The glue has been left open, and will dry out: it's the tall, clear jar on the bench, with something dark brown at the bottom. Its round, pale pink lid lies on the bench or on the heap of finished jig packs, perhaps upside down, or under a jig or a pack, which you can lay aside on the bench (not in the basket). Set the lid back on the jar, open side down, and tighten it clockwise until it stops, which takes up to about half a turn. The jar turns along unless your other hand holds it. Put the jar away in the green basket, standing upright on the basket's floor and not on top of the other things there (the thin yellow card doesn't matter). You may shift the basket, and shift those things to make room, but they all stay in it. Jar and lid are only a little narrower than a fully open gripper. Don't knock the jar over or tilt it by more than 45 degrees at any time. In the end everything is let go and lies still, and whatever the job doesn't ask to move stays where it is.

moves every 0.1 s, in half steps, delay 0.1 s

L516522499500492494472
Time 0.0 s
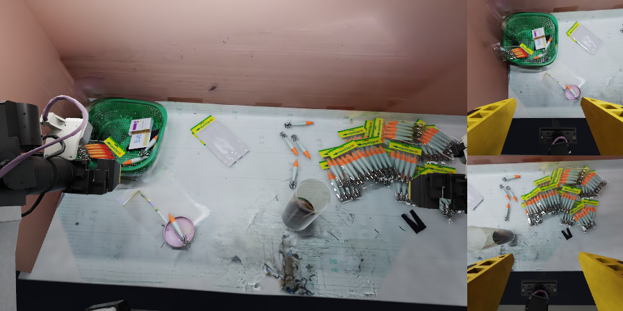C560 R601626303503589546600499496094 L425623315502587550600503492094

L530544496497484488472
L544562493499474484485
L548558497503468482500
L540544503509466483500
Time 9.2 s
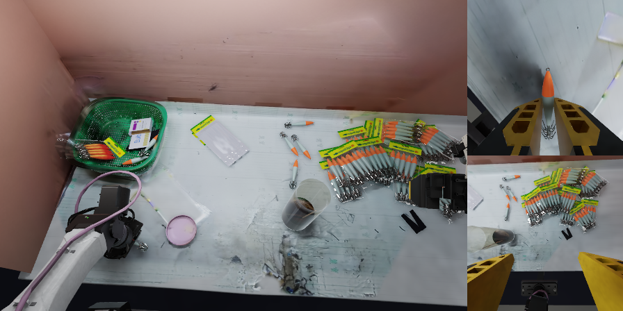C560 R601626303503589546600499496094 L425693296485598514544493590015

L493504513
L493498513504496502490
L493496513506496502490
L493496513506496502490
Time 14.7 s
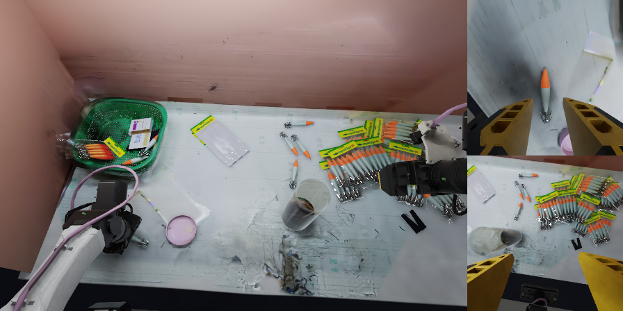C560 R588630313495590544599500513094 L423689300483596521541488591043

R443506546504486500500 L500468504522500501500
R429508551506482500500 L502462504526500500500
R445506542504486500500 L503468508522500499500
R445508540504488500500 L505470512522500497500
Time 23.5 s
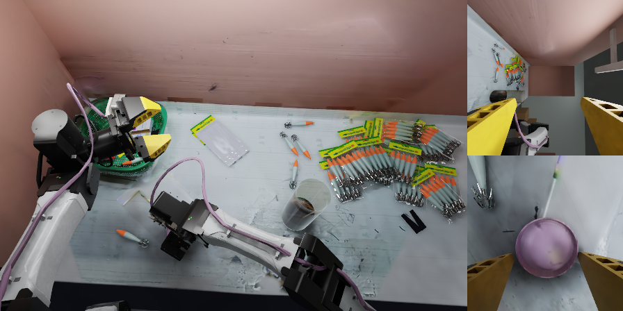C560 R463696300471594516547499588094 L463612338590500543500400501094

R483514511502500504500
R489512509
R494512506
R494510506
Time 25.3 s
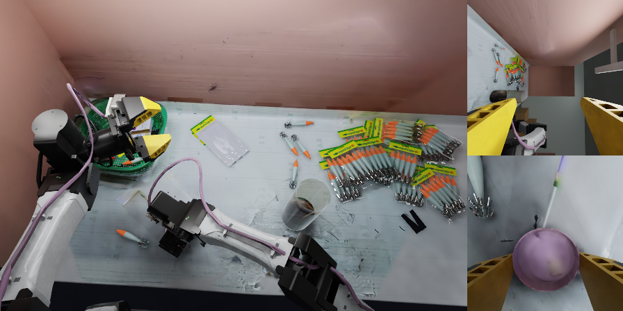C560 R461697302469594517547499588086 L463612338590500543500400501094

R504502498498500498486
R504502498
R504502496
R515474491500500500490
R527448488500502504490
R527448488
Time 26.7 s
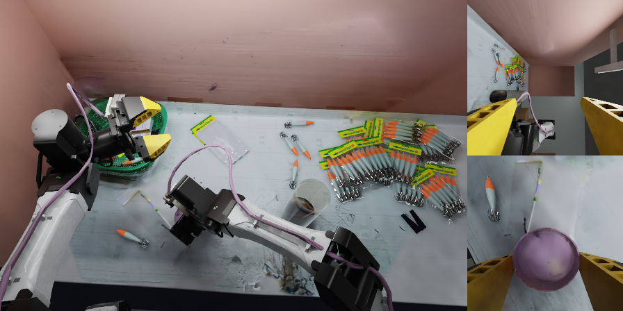C560 R469685308456587522555507583085 L463612337590500543500400501094

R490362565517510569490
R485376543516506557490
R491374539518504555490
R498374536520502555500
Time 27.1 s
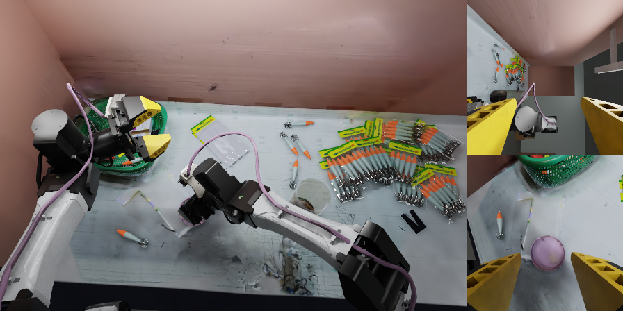C560 R471675318439574530559516579072 L463612337590500543500400501094

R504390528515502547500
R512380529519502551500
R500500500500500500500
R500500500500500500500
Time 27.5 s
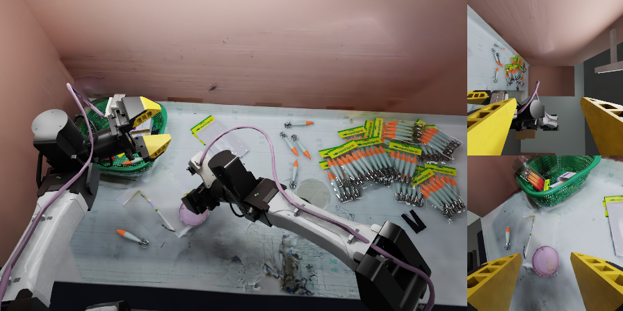C560 R474667323430562535558522578071 L463612337590500543500400501094

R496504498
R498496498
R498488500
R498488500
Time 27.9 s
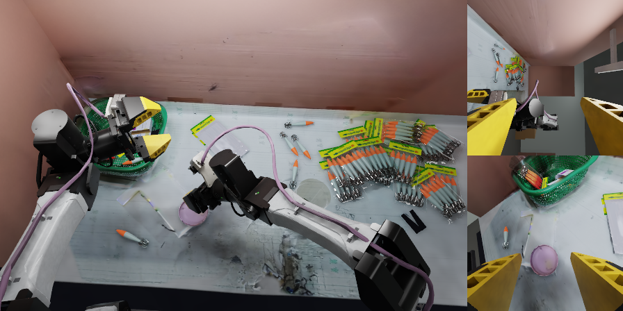C560 R474669323431564534559522578071 L463612337590500543500400501094

R495502492499498492523
R493516484497498480523
R494530472494496464513
R497544462493494454500
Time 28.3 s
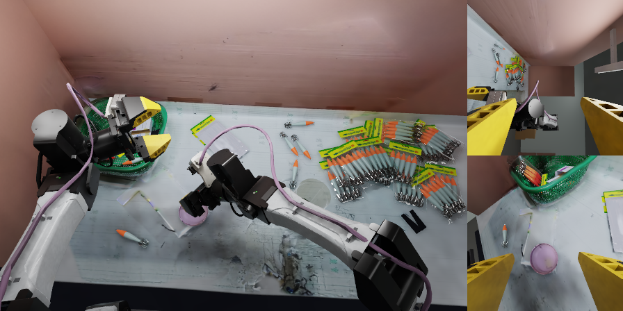C560 R473670322434567533560520578093 L463612337590500543500400501094

R513552451490492445500
R527558448488492441500
R537560451488492441500
R541558457490492445500
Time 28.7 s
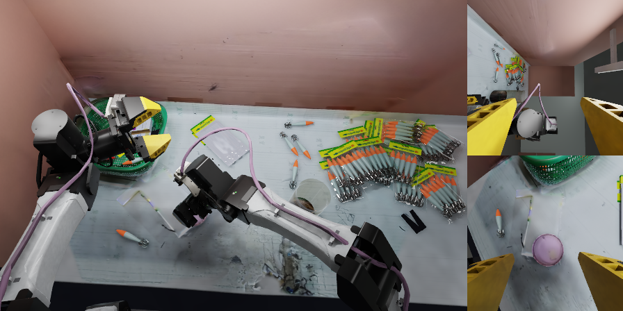C560 R471675316449582528559510580094 L463612337590500543500400501094

R541554461491492453500
R534548472492494464500
R527538482494496474500
R517530491497498484500
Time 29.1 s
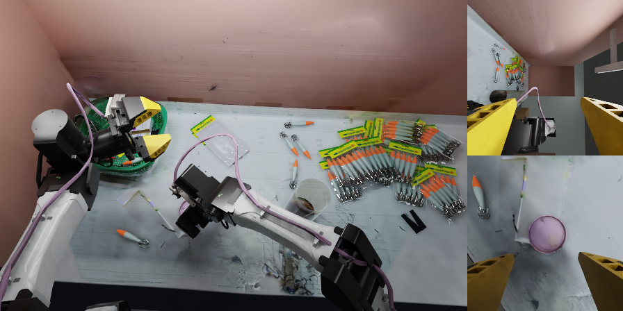C560 R475682311466591522558502582094 L463612337590500543500400501094

R510524495497498488500
R506520496499498490500
R504522496497498492500
R504522496497498492500
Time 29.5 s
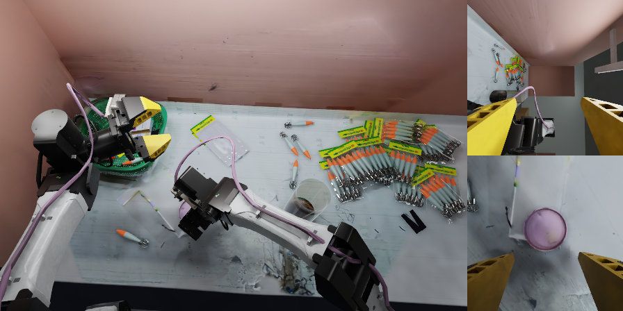C560 R476685311470593520558500582094 L463612337590500543500400501094

R502518496500498494500
R500510496500498494500
R500504496
R500502496
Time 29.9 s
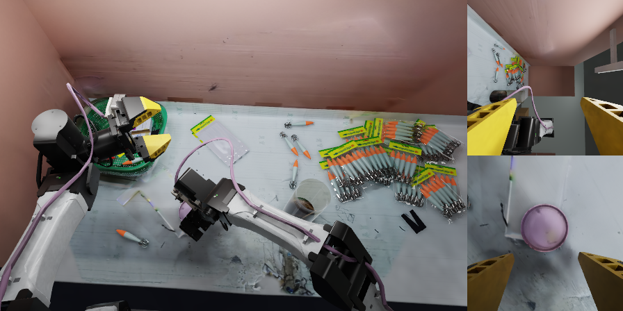C560 R477688311473594519558500582094 L463612337590500543500400501094

R502502496
R502504496
R500504496
hold
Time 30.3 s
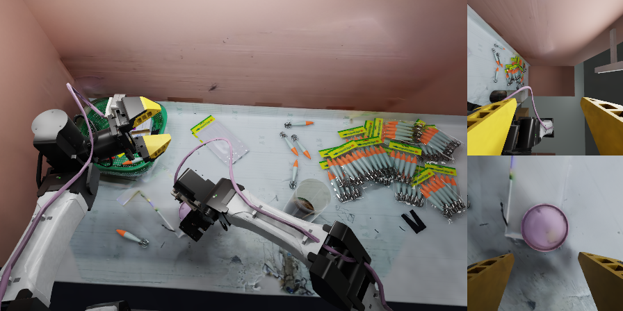C560 R477688310473594519557499582094 L463612337590500543500400501094

hold
hold
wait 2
R494514506
R491530511498500498500
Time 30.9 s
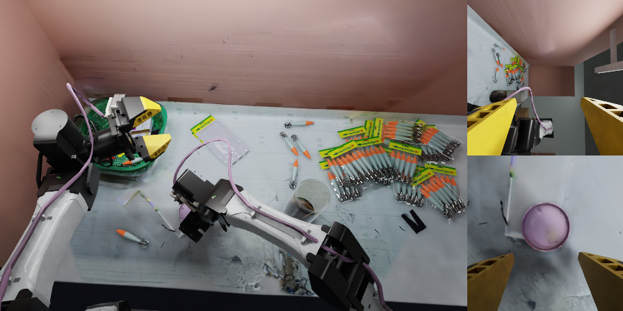C560 R477688310474595519557499582094 L463612337590500543500400501094

R483540517
R481542519
R489528513
R489514513500500502500
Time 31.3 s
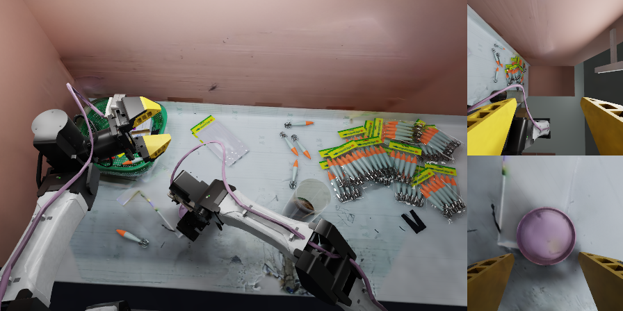C560 R474695312475595518557499582094 L463612337590500543500400501094

R487506515
R483506517502500506500
R487508513
R491510511
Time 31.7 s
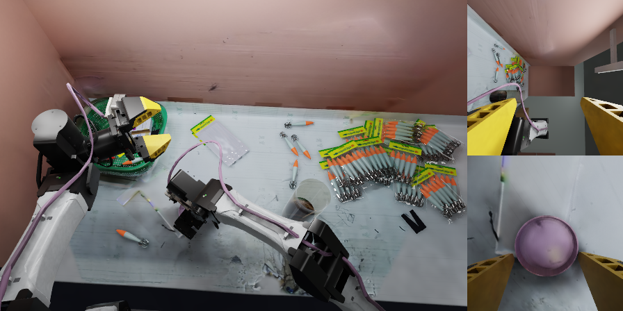C560 R472696313474595519556499583094 L463612337590500543500400501094

R485508513502502504500
R485506513
R487506511500502504500
R491504509
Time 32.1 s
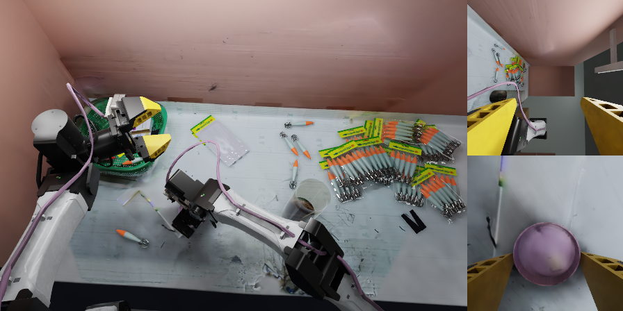C560 R469697315473594520556498583094 L463612337590500543500400501094

R498502504
hold
hold
R500500502500502502477
